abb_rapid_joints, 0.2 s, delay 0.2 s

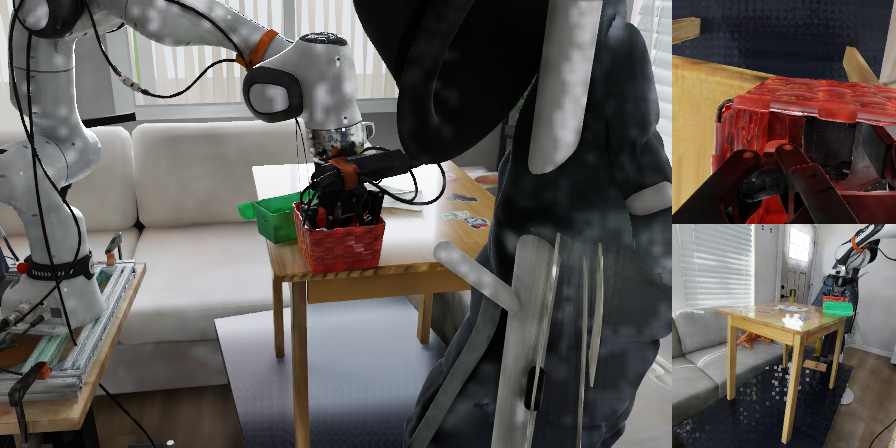R joints -25 10 0 -109 5 125 -134, 571 -262 30, 13 1 -99, -95 -28 -13, 44. Camera 484 -1229 472, 6 92 -38, 100 -7 0
MoveAbsJ [-25.4,10.1,-0.4,-109.1,5.0,124.9,-134.0], vmax, fine, tool0;
g_MoveTo 43.7;

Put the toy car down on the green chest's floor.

MoveAbsJ [-25.6,9.7,-0.3,-111.3,6.1,128.0,-134.8], vmax, fine, tool0;
g_MoveTo 34.8;
